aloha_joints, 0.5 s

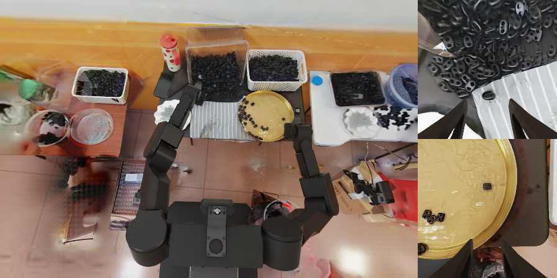R joints -30 41 22 -89 -44 -17 79, 504 -367 81, 42 0 -91, -1 -100 -1, 34. L joints 60 -4 -41 39 36 1 -70, 668 94 62, 34 -11 -93, -34 -94 -1, 49. Camera 50 34 1208, 33 -1 -95, 3 -100 2
[1.052, -0.067, -0.709, 0.676, 0.620, 0.015, -1.219, 0.49, -0.519, 0.724, 0.389, -1.558, -0.771, -0.289, 1.380, 0.34]

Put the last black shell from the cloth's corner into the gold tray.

[1.046, -0.057, -0.709, 0.610, 0.624, -0.011, -1.181, 0.50, -0.519, 0.724, 0.389, -1.558, -0.771, -0.289, 1.380, 0.35]
